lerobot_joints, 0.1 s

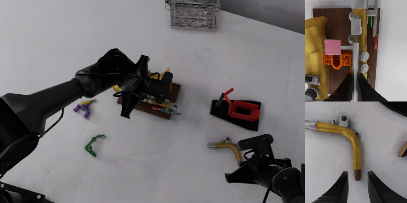R joints -1 97 -39 38 23 -64, 305 -232 42, 29 24 -93, 56 -83 -4, 21. L joints -30 114 -82 -3 48 64, 386 93 85, 19 -12 -98, -98 -2 -18, 6. Camera 91 -45 899, 32 12 -94, 34 -94 0
{"right_j1.pos": -0.7, "right_j2.pos": 97.1, "right_j3.pos": -38.5, "right_j4.pos": 38.1, "right_j5.pos": 22.5, "right_j6.pos": -64.5, "right_grip.pos": 21, "left_j1.pos": -29.6, "left_j2.pos": 114.1, "left_j3.pos": -81.9, "left_j4.pos": -2.8, "left_j5.pos": 48.1, "left_j6.pos": 63.8, "left_grip.pos": 6}

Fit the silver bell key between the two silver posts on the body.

{"right_j1.pos": -0.7, "right_j2.pos": 97.1, "right_j3.pos": -38.5, "right_j4.pos": 38.1, "right_j5.pos": 22.5, "right_j6.pos": -64.5, "right_grip.pos": 21, "left_j1.pos": -29.6, "left_j2.pos": 114.1, "left_j3.pos": -82.0, "left_j4.pos": -2.8, "left_j5.pos": 48.1, "left_j6.pos": 63.7, "left_grip.pos": 21}
